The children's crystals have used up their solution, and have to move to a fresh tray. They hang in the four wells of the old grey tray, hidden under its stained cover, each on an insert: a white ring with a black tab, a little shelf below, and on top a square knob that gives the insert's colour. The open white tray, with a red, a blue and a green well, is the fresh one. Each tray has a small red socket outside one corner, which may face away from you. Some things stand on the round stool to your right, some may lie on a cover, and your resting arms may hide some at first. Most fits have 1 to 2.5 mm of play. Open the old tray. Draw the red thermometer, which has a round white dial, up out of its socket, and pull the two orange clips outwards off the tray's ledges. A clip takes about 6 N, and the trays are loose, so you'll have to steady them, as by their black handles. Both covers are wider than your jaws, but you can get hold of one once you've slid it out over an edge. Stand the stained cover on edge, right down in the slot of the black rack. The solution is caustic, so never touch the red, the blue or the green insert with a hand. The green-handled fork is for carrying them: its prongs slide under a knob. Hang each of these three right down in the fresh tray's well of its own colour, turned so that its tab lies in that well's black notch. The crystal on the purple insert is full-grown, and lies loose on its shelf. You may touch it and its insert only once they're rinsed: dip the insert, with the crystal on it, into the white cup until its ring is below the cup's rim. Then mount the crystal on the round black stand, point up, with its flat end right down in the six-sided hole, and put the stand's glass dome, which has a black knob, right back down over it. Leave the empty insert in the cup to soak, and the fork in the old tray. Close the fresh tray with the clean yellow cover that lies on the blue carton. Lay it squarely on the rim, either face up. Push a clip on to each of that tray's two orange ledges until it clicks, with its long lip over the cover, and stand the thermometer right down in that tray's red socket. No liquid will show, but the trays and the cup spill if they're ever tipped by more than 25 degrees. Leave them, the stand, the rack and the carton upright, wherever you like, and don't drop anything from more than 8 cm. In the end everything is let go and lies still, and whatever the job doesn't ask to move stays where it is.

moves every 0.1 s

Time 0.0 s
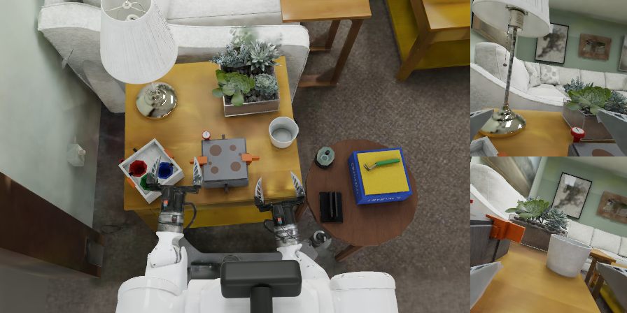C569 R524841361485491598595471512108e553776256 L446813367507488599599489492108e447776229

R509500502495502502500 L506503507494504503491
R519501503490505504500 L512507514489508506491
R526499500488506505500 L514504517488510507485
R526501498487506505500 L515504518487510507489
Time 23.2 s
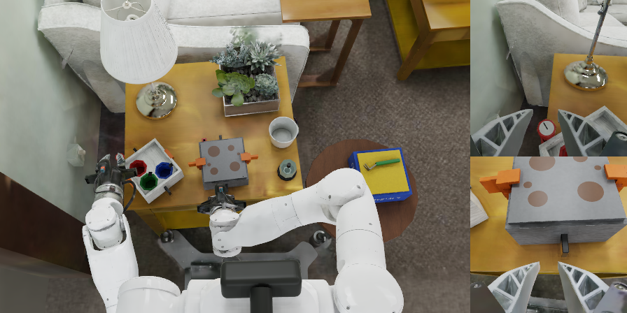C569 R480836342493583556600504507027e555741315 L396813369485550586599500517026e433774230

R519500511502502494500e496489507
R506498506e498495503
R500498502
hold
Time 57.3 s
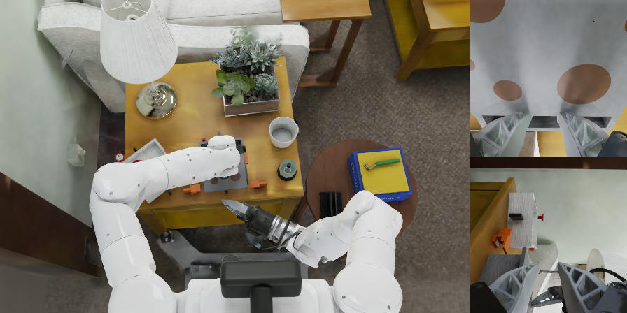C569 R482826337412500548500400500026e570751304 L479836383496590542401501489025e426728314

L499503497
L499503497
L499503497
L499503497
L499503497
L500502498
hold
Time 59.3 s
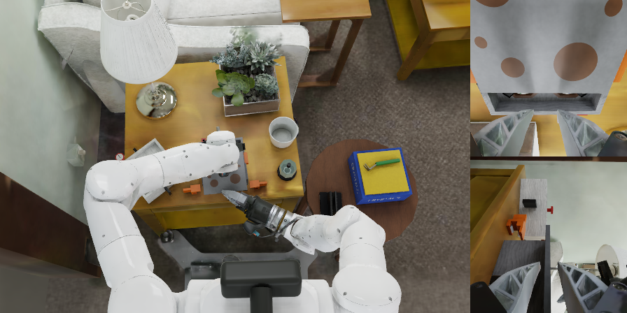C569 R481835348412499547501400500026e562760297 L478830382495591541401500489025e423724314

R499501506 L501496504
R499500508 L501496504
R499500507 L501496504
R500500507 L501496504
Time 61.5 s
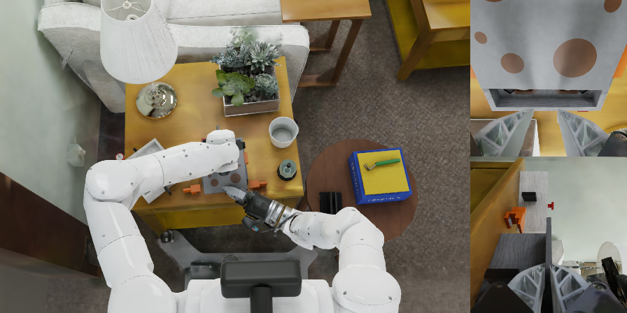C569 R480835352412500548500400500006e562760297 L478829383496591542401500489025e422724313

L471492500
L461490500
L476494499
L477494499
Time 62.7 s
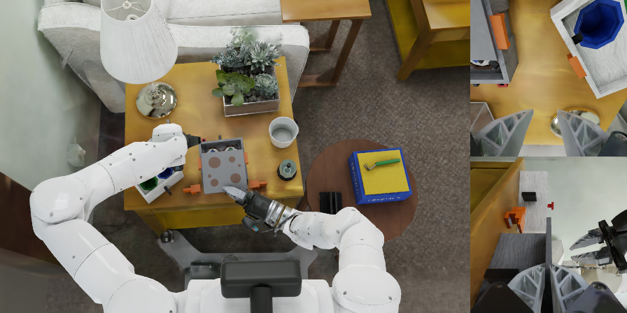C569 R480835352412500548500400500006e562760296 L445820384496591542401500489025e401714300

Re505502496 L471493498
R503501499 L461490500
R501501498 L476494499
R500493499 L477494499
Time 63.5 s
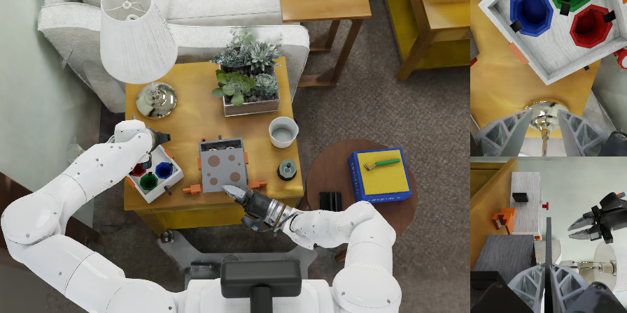C569 R480830351412500548500400501006e569756299 L424814384495591542401500489025e392710290

R501469501 L499501498
R502472503 L499501498
R504471505 L499501498
R502467502 L500501499
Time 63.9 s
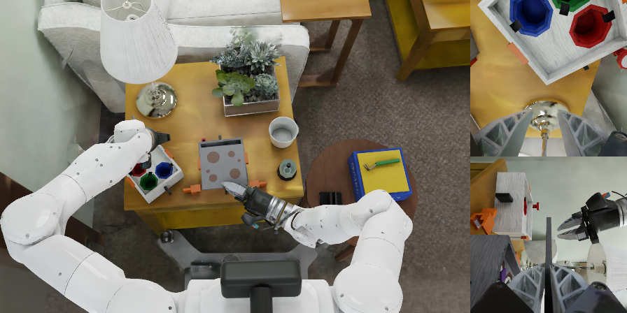C569 R480821351412501548500400501006e575748303 L423814384495591542401500489025e392710290

R501460502 L500501499
R503459505
R503460504
R502463504
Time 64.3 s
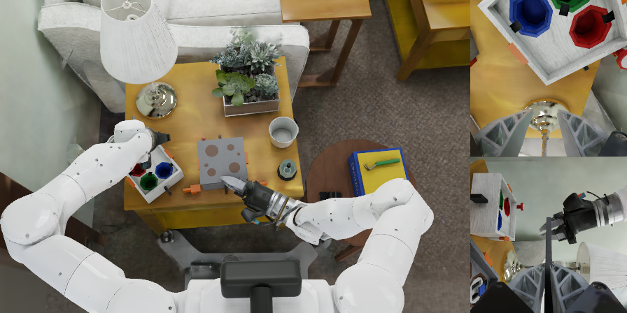C569 R480806351412500548500400501006e583737307 L423814384495591542401500489025e392710290

R502475503
R502479503
R501481501
R501480501
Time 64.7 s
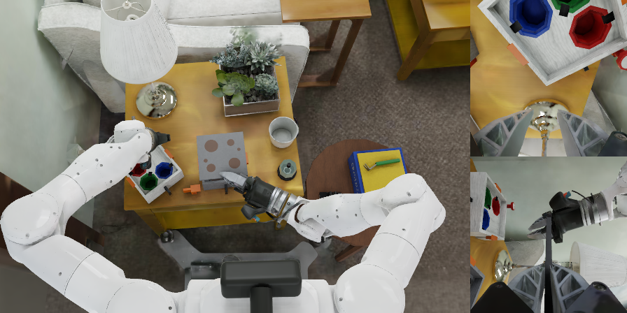C569 R480798351412500548500400501006e588731307 L423814383495591542401500489025e392710290

R501484502
R501487502
R500489501
R500491500
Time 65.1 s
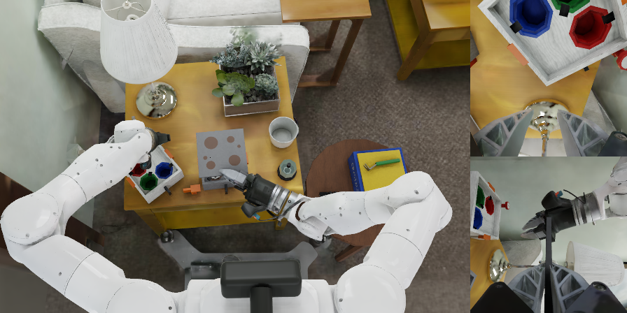C569 R480792352412500548500400501006e590727307 L423814383495591542401500489025e392710290

R501493500
R501493500
R500493501
R500493501
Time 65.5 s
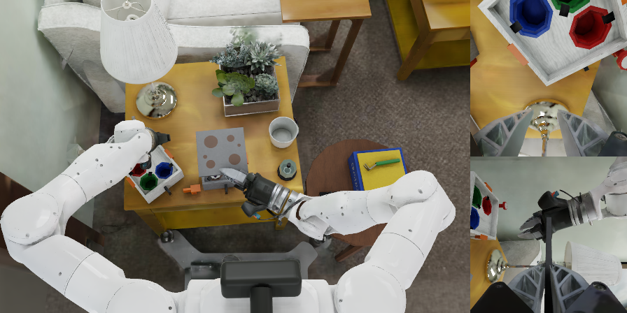C569 R480790352412500548500400501006e591726307 L423814383495591542401500489025e392710290

R500495500
R500497500
hold
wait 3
R502500501e501498500
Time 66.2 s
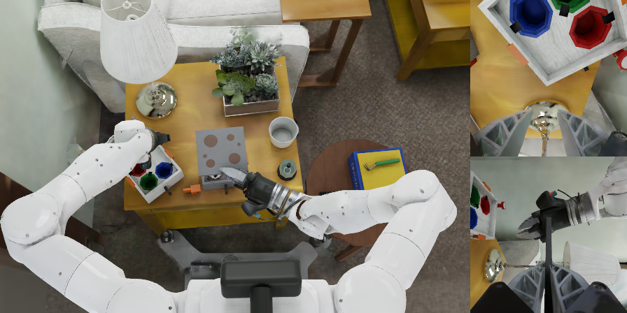C569 R480789352412500548500400500006e591725307 L423814383495591542401500489025e392710290

R508502503497501500495e503496499
R516505506492504501495e507493497
R524507509488507501495e510490495
R531508510485509502495e512487494
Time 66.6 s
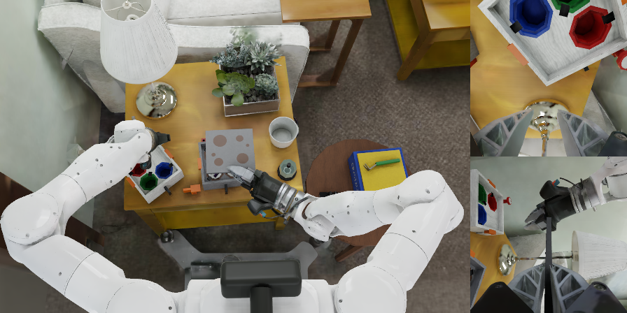C569 R487792354415506553502401514006e594722306 L423814383495591542401500489025e392710290

R538509512482512504495e515485492
R545508512480514505495e516484489
R550508511479517507495e518482487
R555507511478520509495e519482484
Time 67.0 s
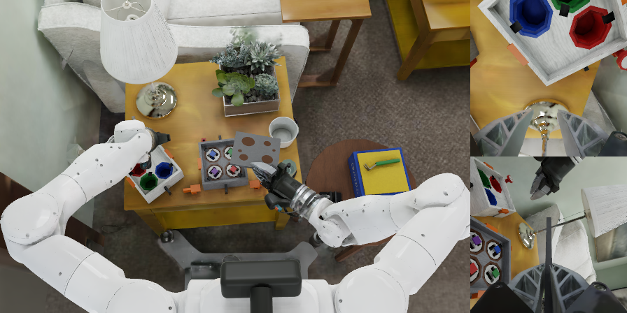C569 R506797358428518566516411542006e600716302 L423814383495591542401500489025e392710290

R557506507478521511495e519481482
R560505504478524513495e519481480
R561504502479526515495e518482478
R560503498480527516495e518484476
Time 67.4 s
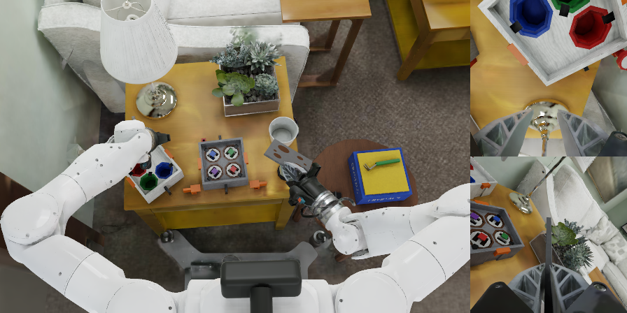C569 R530801358448531580549435557006e607709294 L423814383495591542401500489025e392710290

R559503494481529517495e517485474
R555502490483530519495e516488473
R551502486485529519495e514490474
R547504482486529518495e512492474
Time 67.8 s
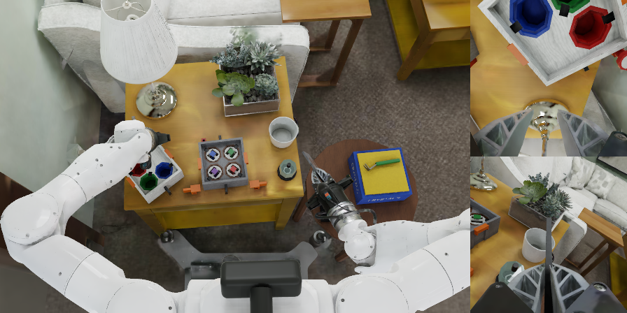C569 R552804352474543586584466542006e613705284 L423814383495591542401500489025e392710290

R540504481488528517495e511494475
R534504480490526516495e509496477
R529505479491523514495e507497479
R523504480493520512495e506498482
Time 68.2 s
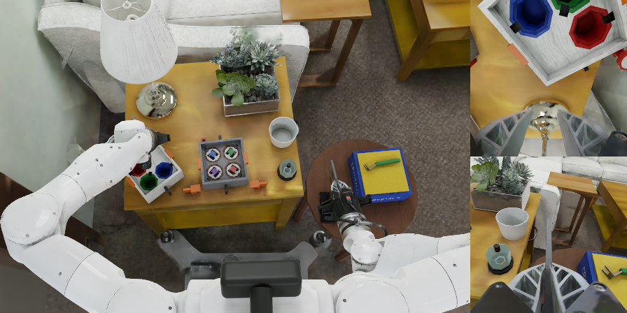C569 R566807343495554584599490512006e617703276 L423814383495591542401500489025e392710290

R516502484495517510495e504500485
R511502488496512508495e503500489
R506502492498507505495e502500494
R503499499500503502495e501500498
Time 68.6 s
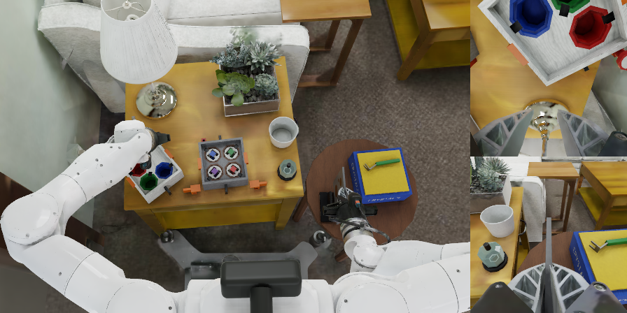C569 R570808339502557582600500498006e618703272 L423814383495591542401500489025e392710290

hold
hold
hold
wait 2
R498502500
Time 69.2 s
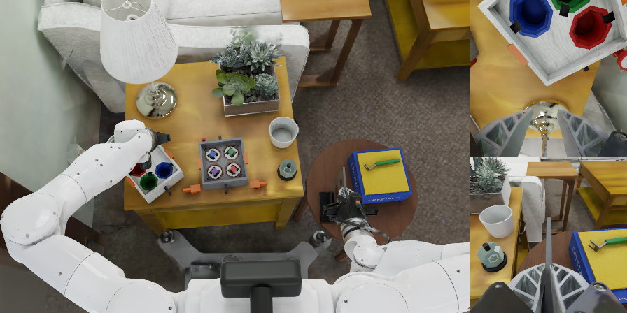C569 R570808339502558582600500497006e618703272 L423814383495591542401500489025e392710290

R497503499
R498506497
R499505497
R500503498
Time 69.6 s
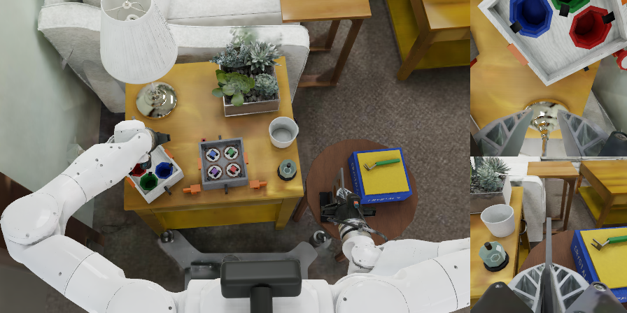C569 R569809338502558582600501497006e617704275 L423814383495591542401500489025e392710290

R501504499
R501505500
R501505500
R501506499
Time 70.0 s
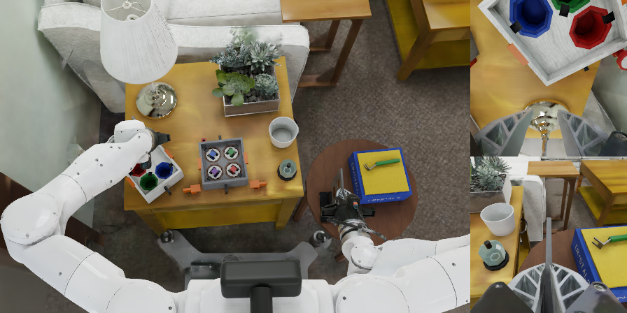C569 R569810338502557582600501497006e617704276 L423814383495591542401500489025e392710290

R501506500
R501505499
R501506498
R501506499
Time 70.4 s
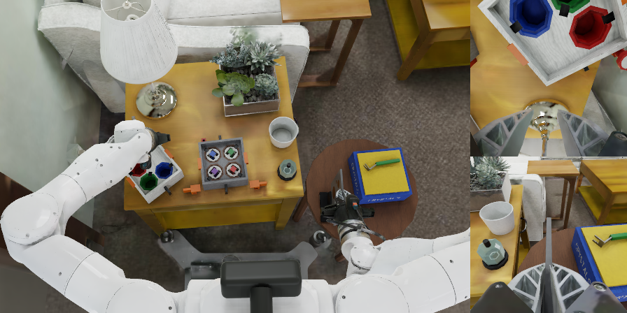C569 R569812339502557582600501497006e616706278 L423814383495591542401500489025e392710290

R501505500
R500506499
R500506500e500508499
R500507499e500508499
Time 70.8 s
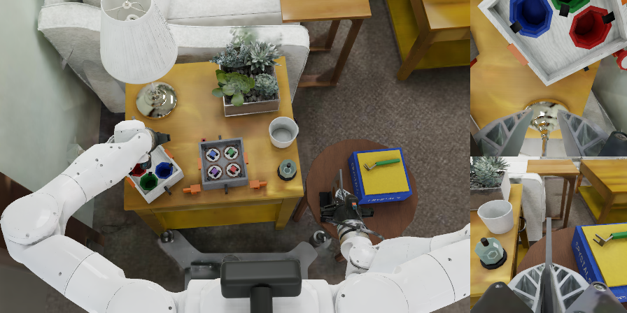C569 R569814339502557582600500497006e615707280 L423814383495591542401500489025e392710290

R501505497
R501506498
R500506500
R500507500
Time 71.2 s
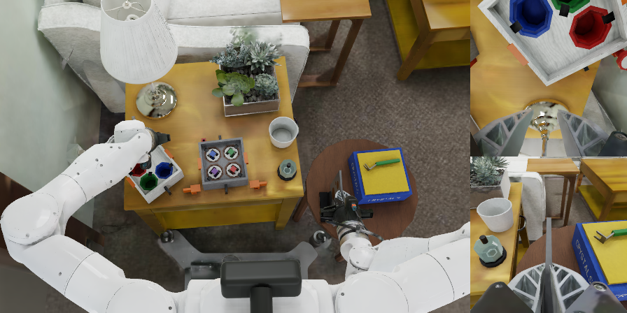C569 R569815339502557582600501497006e615708280 L423814383495591542401500489025e392710290

R500505499e500507498
R500505499e501507497
R501506498
R501507498
